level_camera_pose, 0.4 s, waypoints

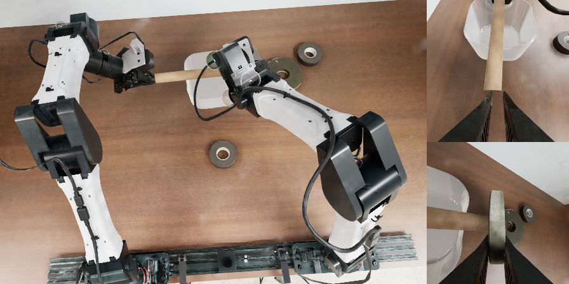R 104 685 425, 27 67 69, 87 -48 12, 17. L -181 701 412, 69 72 10, 15 -1 -99, 15. Camera 791, -1 95 31, 100 1 0
R526671356527567569587452512017 L455675353569572510515499401015

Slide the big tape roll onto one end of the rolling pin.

R525672356515573567593467515000 L455675353569572510516499401014
